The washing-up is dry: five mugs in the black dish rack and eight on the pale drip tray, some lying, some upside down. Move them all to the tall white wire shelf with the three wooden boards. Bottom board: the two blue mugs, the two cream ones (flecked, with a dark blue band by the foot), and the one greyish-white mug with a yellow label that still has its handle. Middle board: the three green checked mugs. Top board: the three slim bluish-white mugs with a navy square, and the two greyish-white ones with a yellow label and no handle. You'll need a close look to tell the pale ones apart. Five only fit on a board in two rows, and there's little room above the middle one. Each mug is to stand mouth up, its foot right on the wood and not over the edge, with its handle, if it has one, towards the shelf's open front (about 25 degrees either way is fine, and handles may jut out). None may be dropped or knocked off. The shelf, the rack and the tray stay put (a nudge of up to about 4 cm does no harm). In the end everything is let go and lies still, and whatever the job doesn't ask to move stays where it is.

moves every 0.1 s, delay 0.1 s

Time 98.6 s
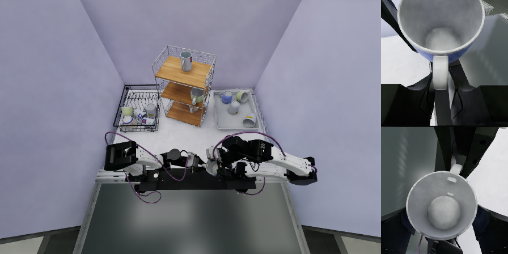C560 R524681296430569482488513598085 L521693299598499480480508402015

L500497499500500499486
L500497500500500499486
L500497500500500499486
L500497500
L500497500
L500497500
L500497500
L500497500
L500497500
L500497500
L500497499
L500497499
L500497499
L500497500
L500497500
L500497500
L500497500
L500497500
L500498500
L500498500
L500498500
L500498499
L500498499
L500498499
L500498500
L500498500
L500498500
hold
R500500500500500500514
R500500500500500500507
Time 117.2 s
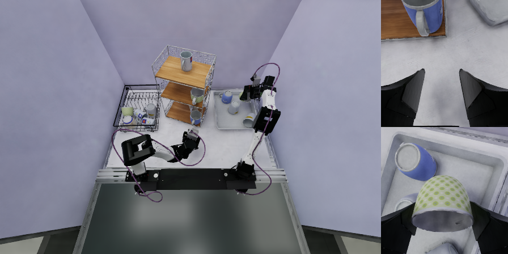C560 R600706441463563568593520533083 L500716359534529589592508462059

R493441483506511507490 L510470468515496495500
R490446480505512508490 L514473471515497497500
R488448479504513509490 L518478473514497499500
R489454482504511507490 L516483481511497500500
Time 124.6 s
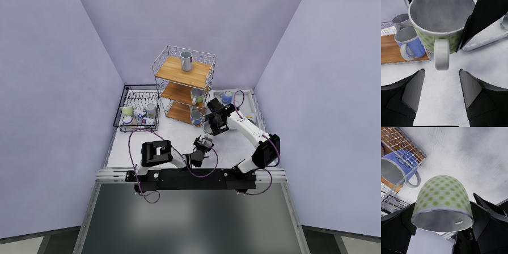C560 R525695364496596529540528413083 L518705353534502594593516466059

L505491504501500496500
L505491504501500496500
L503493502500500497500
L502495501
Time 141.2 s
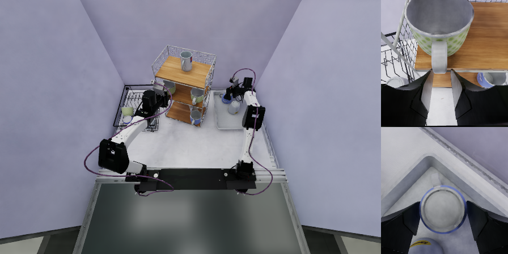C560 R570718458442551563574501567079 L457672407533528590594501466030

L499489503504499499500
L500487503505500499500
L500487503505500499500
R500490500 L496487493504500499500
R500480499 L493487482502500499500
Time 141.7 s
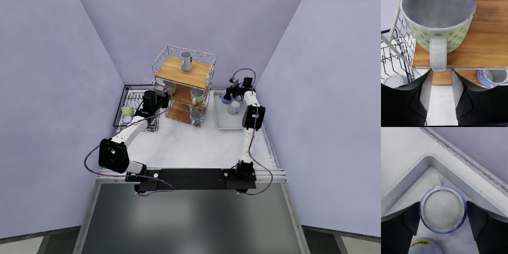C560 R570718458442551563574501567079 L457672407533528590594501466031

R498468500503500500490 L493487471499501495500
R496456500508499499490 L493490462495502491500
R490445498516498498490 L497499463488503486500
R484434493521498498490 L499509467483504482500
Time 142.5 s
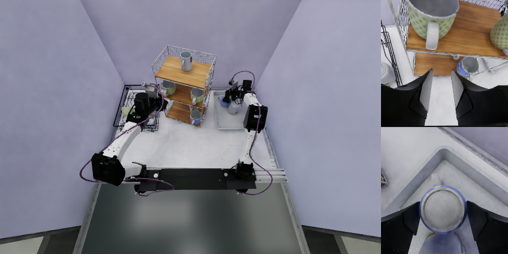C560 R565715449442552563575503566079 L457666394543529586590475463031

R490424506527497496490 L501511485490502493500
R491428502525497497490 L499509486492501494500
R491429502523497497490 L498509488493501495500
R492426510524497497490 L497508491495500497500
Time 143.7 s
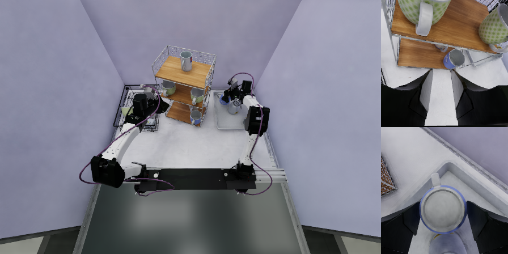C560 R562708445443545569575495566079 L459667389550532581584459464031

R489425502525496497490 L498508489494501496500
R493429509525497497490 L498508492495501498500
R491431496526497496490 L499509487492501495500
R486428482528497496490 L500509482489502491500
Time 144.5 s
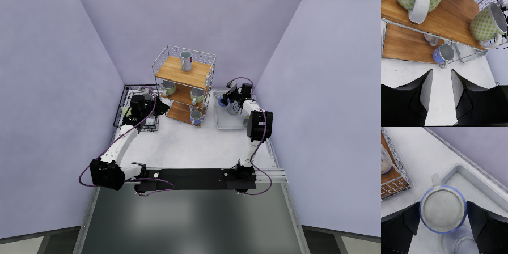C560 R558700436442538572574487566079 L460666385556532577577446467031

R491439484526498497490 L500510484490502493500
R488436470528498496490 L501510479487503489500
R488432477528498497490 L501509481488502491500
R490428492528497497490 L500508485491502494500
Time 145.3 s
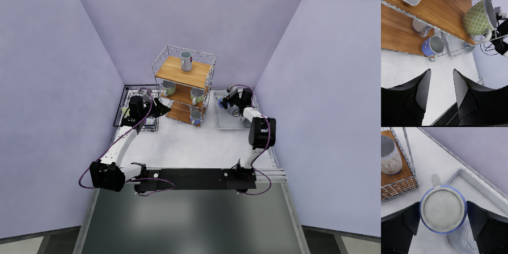C560 R555697422443532576574480564079 L462667380563533570567431473055

R487436462532498496490 L503508476484503487500
R488436464534498496490 L504508476484504487500
R489442462533499497490 L504508475484504486500
R491447474529499497490 L502508480487503490500
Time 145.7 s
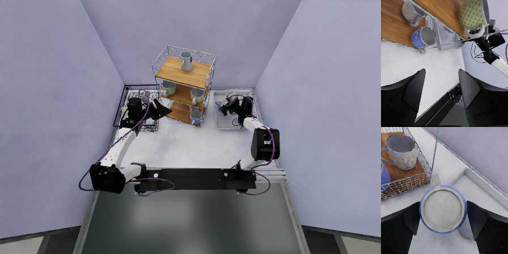C560 R552694409443526578573474563079 L463667375568533566559422479056

R490448474529499497490 L502508480487503490500
R489449473530499498490 L502506480487504490500
R487453462530499498490 L502507478485504488500
R489453470528498498490 L501507482487503491500
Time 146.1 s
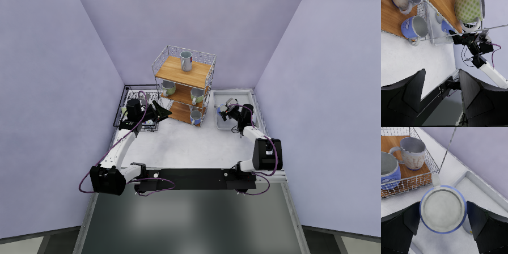C560 R550693399442520579573468561079 L464667371573532561550414486056

R488450471530498499490 L502507481486503490500
R488451471531498500490 L503506480486504490500
R484457461531497500490 L502507478484504489500
R487457469528497500490 L501507481487504491500
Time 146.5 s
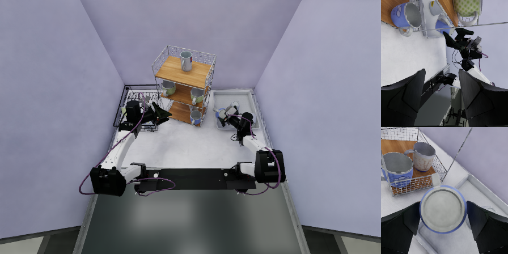C560 R546692389440512579571462559079 L465667368577531556541409494056

R486453471530497501490 L501506481487504491500
R485453470531497502490 L502506480486504490500
R481458462532496502490 L502505478484505489500
R485459469529497502490 L502505482487504491500
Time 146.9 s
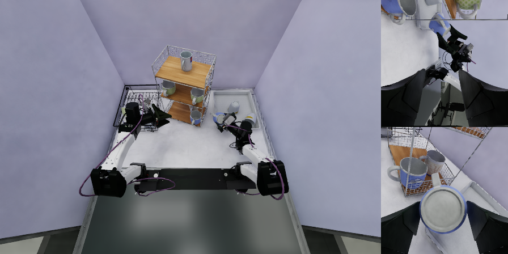C560 R541692378436504577568457559079 L465667364581529550533406502056

R484453473530496503490 L502503482487504491500
R482451474532496504490 L502504481486504490500
R476452468533494505490 L502503480485505489500
R470450467533492505490 L502502480484505488500
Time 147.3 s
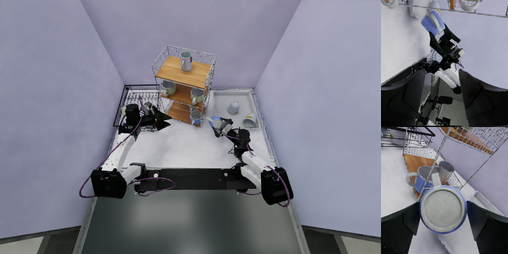C560 R534691369430496571564452560079 L466667360585528545525404512056

R469443472533493506490 L503500480485506488500
R470438476533494507490 L503499480484506488500
R482443484530498507490 L502499484488505491500
R482445488527498508490 L502499485489505492500
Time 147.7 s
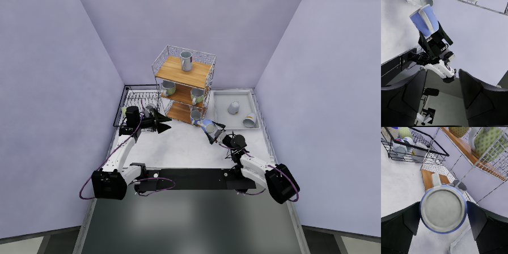C560 R521688360420488559555446564079 L467666356589524538515404524056

R480441492526499509490 L503500486489505492500
R470437489526496510490 L503502485487505492500
R477434492526497511490 L503502487489504494500
R476428495527498513490 L503502488490505494500
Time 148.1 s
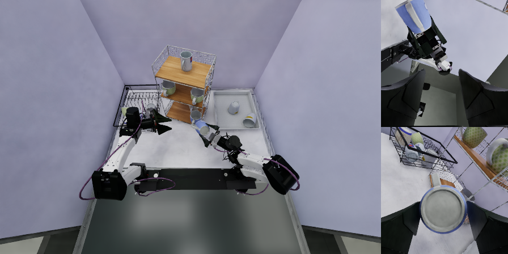C560 R511688356415488551548442566079 L468665354592521533510406533056

R477428497526499514490 L504501489491505495500
R472430495524498514490 L504503489491505495500
R480434494523499514490 L503504491492504496500
R486435496522500515490 L503506491492504497500
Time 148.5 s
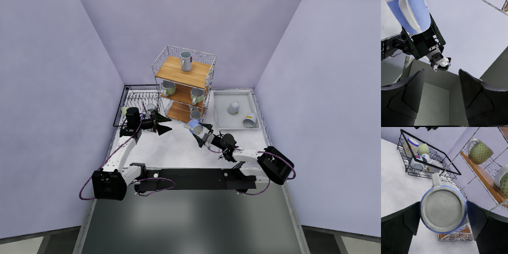C560 R501684355412486544543438566079 L469664352593519530506408538056

R490437497521501515490 L502506492493503497500
R489438497520501515490 L503507493494503498500
R490439496520501515490 L502507493494503498500
R494440496519501515490 L502507493495503499500
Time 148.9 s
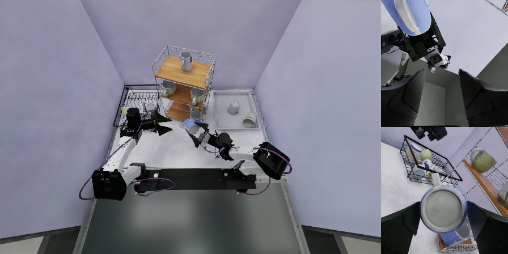C560 R494683355410484541541437566079 L469664352594518528504409542056

R497441497519501515490 L501507494495503499500
R498441497518502515490 L501508494496503499500
R497442496518501515490 L501507495496502500500
R496442495518501515490 L501505497497502500500
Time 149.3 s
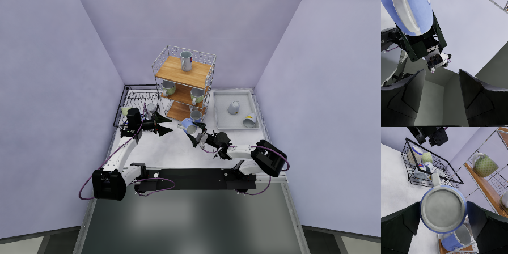C560 R492682355410484539540436565079 L470665351595517527504410544056

R497443496517501515490 L501502499
R501444496517502515490
R503443496517502516490
R505443497517503516490
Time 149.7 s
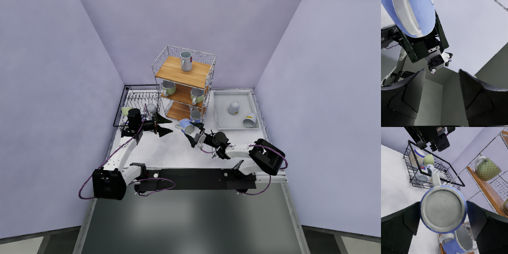C560 R489682354409484538539436566079 L470666350595518525505411546056

R506444497517503515490
R506444497517503515490
R506443497517503515490
R506445497516502515490
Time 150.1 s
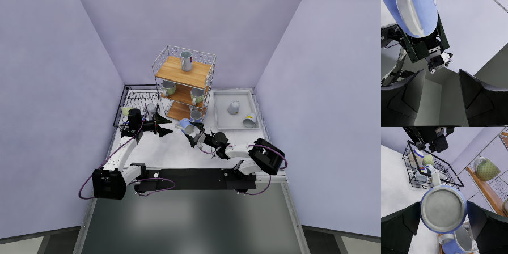C560 R489680354409482538540434564079 L470666350595518525505412547056

R507451496514502514490
R508460496511501512490
R506472496507500509490
R503484497504500506490
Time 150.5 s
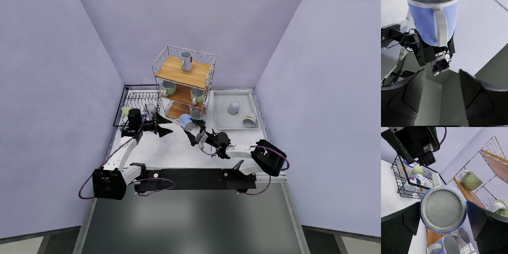C560 R490671354412471537546432557079 L470666350595518525505412546056

R501493499502500503490
L500498500
R499503501 L500498500
R499506501
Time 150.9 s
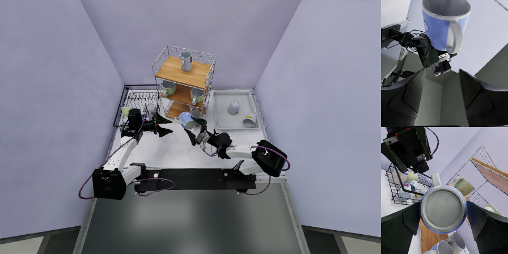C560 R491666353414465536550432554079 L470666350595518525505411546056

R498506501 L500498500
R498506501
R498507501
R499506501
R499506501
R499504500
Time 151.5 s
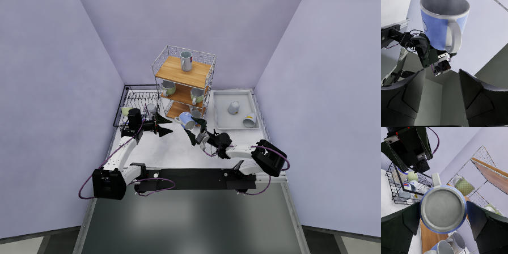C560 R490667354414465536550432554079 L470666350595518525505411546056

R499504500
R499504500
R500503500
R500502500
hold
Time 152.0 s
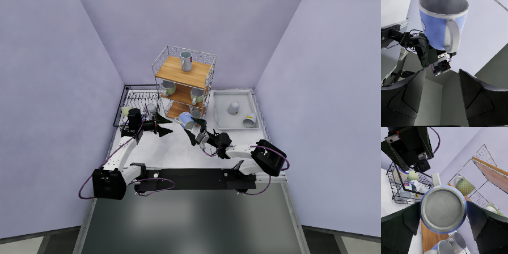C560 R490667354413466536550432554079 L470666350595518525505411546056

hold
hold
hold
hold
hold
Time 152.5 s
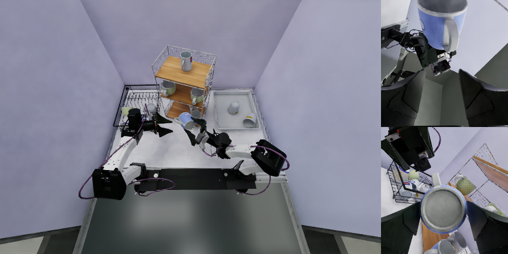C560 R490668354413466536549432555079 L470666350595518525505411546056

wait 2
L502502501499500502500
L505503502497501505500
L508503502496503508500
L508505504495503511500
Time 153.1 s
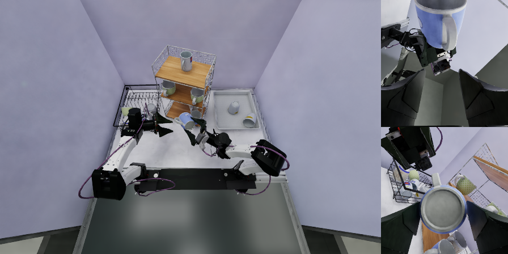C560 R490668354413467536549432555079 L471664350595520523508411545056

L508508506493504514500
L507510506492504515500
L510510508492504516500
L511511508493504516500
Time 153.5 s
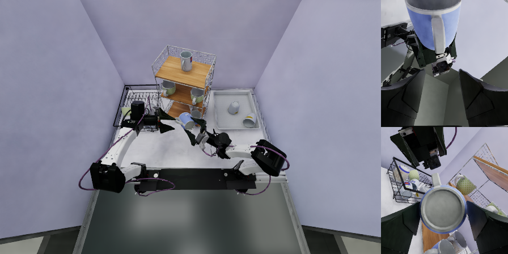C560 R490668354413467536549432555079 L475661352594531517520413546056

L507513505494503513500
L507515504495501509500
L507517503496499505500
L509516504497499503500
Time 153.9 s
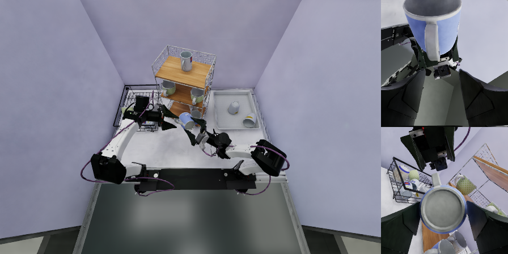C560 R490668354413467536549432555079 L477661353591539514529416547056

L510514505497499502500
L509515508497498501500
L508517507496498501500
L508518506495498501500
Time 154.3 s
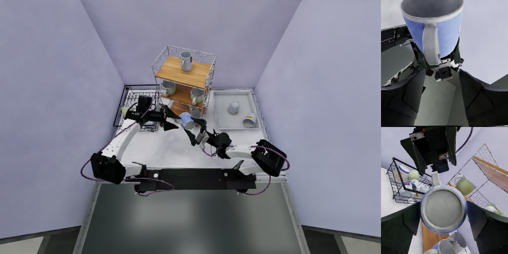C560 R490667354413466536549432555079 L481661353591540513530416544056

L507519504494498502500
L505518504494498502500
L503517505495498502500
L501516505495498501500
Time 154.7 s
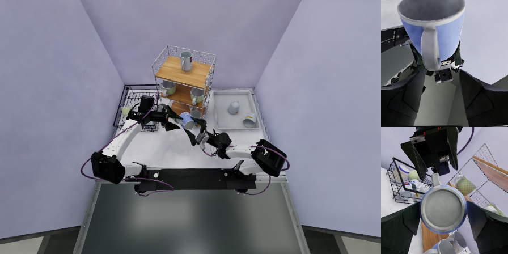C560 R490667354413466536549432555079 L482662353591540513531416545056

L500516505495498501500
L500516504495498501500
L500515504495498501500
L500513504495498501500
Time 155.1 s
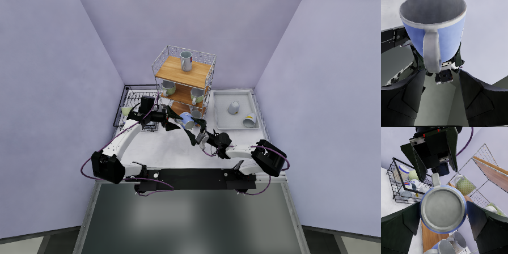C560 R490667354413466536549432555079 L482664353591540513531417546056

L500508503497499501500
L500502502
hold
hold
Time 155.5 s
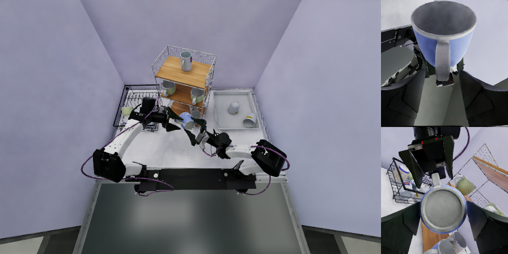C560 R490667354413466536549432555079 L482667354590542512531419549056

hold
L500499500500500500460
L500499499500500500460
L500499499500500500460
L500499499500500500482
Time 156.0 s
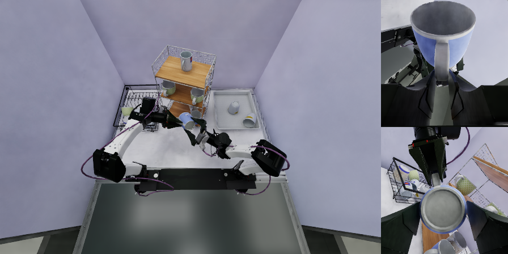C560 R490668353413467536549432555079 L482666354590541512531418549015

L500500499500500500486
L500500499500500500486
L500500499500500500486
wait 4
R501500501500500500514
R501500501500500500513
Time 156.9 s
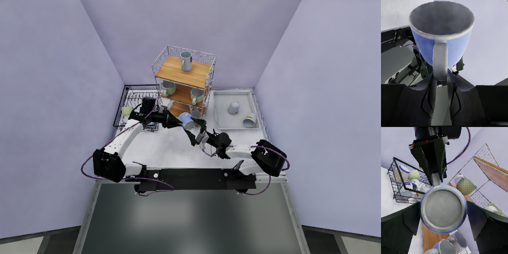C560 R490668353413467536549432555079 L482666354590541512531418549015

R501500501500500501513
R499504501 L500498499
R499508502498500498500 L500497498
R498509503497500497500 L500497498
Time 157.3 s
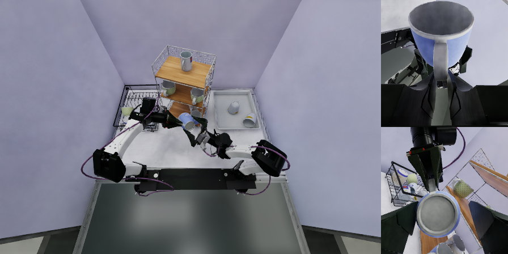C560 R491665353414463535551433554091 L482667355589543513531419550015

R499509503497500497500 L500496498
R504515499498500497500 L500498503505500500490
R510520495498499497500 L500500508509499500490
R518523492498499497500 L499508515515498502490
R523523490498499497500 L499515523521496503490
R521516488498498498500 L498521532528494504490
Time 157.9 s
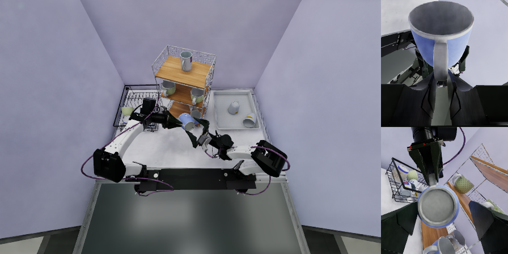C560 R495670352414465537551432553091 L482671356588544516532418547015

R517511488499497499500 L498525538532493505490
R508510491498497499500 L499514533528494504490
R502512494497497497500 L499511536530494504490
R497514495496496496500 L498511540532494505490
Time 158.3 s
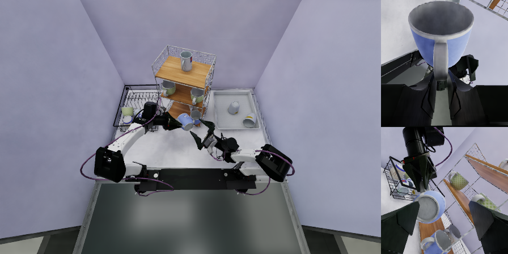C560 R501669350415462537553432551091 L480680362584546528536413534015

R497514496496497496500 L497518543534492506490
R496515497496496496500 L495522545534491508490
R496516497495496496500 L494517546536490508490
R497515498496497496500 L494510547538490509490
